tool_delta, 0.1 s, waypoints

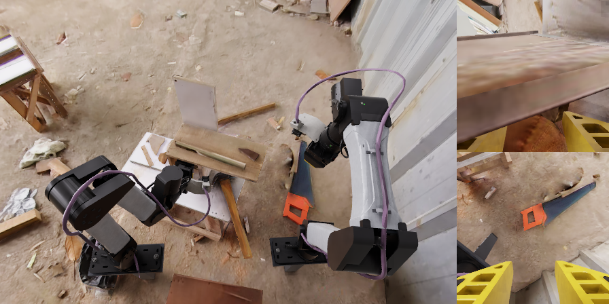R 235 622 386, -9 97 23, 62 -13 77, 35. L -127 805 450, 30 42 86, -14 91 -39, 46. Camera 1132, 0 85 53, 100 0 0

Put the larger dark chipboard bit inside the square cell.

R500500500499500501499 L497512487500500499498
